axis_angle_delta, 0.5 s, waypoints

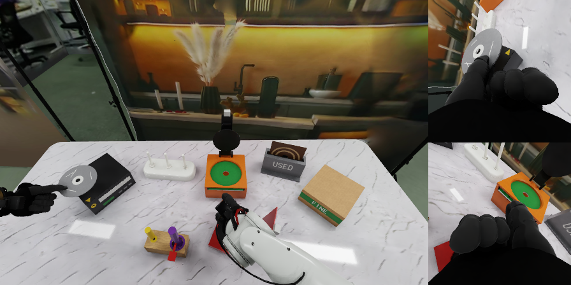R 428 -68 93, 100 -6 0, -1 -26 97, 0, tips 14 -142 183, 12 -160 185, 10 -130 121, 20 -128 110, 29 -125 98. L 447 473 147, 54 -84 1, 13 7 -99, 0, tips -27 152 177, -29 170 178, -16 137 116, -2 136 108, 9 134 100. Camera 74 -30 702, 71 1 -71, -1 -100 -2

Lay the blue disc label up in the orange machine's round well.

right position: 0.0 0.0 0.0; thumb: 0.0 0.0 0.0; index: 0.0 0.0 0.0
left position: 0.4 -5.9 5.3; rotation: 0.46 -0.80 -0.39 18.3; thumb: 0.0 0.0 0.0
